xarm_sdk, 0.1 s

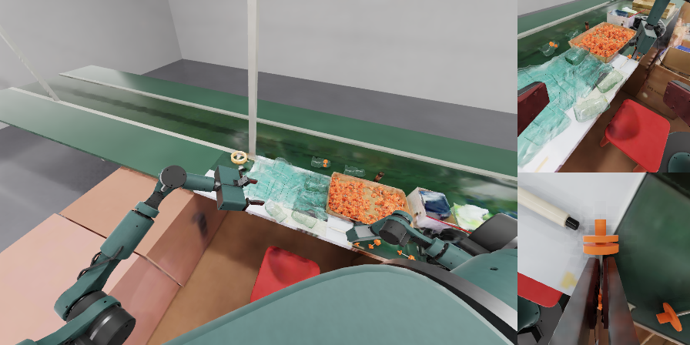R 296 -561 17, 17 -4 -98, -23 -97 0, 2. L 505 -167 273, -11 -88 -47, -99 12 1, 86. Base. Head -21 47. Camera 158 -23 769, 63 -27 -73, -36 -93 3
right.set_servo_cartesian([295.6, -560.8, 17.0, 179.8, -10.3, -13.5])
right.set_gripper_position(17)
left.set_servo_cartesian([505.5, -167.4, 272.7, 179.2, -62.0, -96.0])
left.set_gripper_position(850)
base.move(0.0, 0.0, 0.0)
head.move(-20.9, 47.0)

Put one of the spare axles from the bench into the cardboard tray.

right.set_servo_cartesian([296.2, -559.6, 20.7, 179.8, -10.3, -13.5])
right.set_gripper_position(0)
left.set_servo_cartesian([505.4, -167.5, 272.6, 179.1, -62.0, -95.9])
head.move(-20.8, 46.9)
